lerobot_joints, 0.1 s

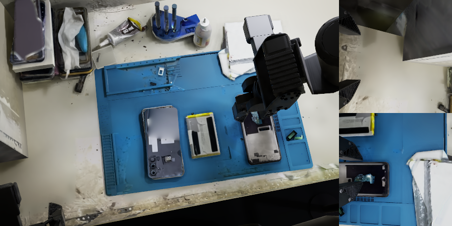R joints -66 -52 94 -102 -144 30 -64, 359 -192 38, -1 1 -100, -4 -100 -1, 40. L joints 41 18 11 -149 54 71 46, 237 285 56, 48 17 -86, 12 -98 -13, 80. Camera 151 29 852, 28 -5 -96, -19 -98 0
{"right_j1.pos": -66.4, "right_j2.pos": -52.4, "right_j3.pos": 94.0, "right_j4.pos": -102.1, "right_j5.pos": -143.7, "right_j6.pos": 30.1, "right_j7.pos": -63.8, "right_grip.pos": 37, "left_j1.pos": 40.5, "left_j2.pos": 18.2, "left_j3.pos": 11.1, "left_j4.pos": -148.6, "left_j5.pos": 54.4, "left_j6.pos": 70.6, "left_j7.pos": 46.4, "left_grip.pos": 74}

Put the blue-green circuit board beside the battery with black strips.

{"right_j1.pos": -66.7, "right_j2.pos": -53.2, "right_j3.pos": 94.0, "right_j4.pos": -101.5, "right_j5.pos": -143.3, "right_j6.pos": 31.2, "right_j7.pos": -63.0, "right_grip.pos": 36, "left_j1.pos": 40.5, "left_j2.pos": 18.2, "left_j3.pos": 11.1, "left_j4.pos": -148.6, "left_j5.pos": 54.4, "left_j6.pos": 70.6, "left_j7.pos": 46.4, "left_grip.pos": 73}
